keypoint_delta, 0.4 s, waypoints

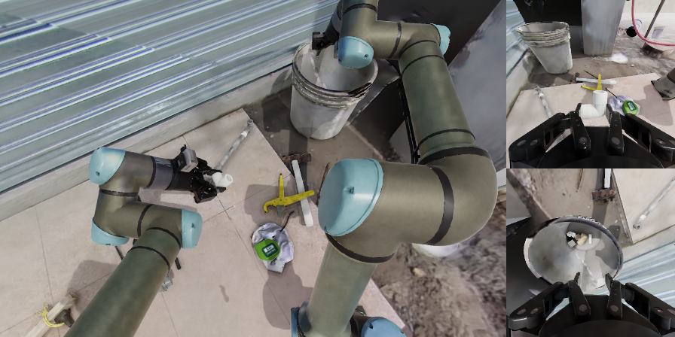R 245 543 750, 0 88 48, -100 0 1, 56. L -99 660 328, 66 71 24, 33 0 -94, 52. Camera 899, 0 87 49, 100 0 0

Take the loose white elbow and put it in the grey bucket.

R432528430443523470456499446 L501500500486501537513501461
